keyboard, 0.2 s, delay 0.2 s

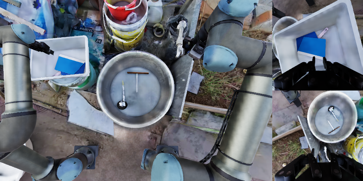R 266 561 287, 5 100 7, -82 0 57, 46. L -538 715 381, 33 94 -5, -93 34 16, 30. Camera 1202, 0 98 19, 100 0 0

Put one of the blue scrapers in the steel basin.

R> x1 L> f10 l1 z5
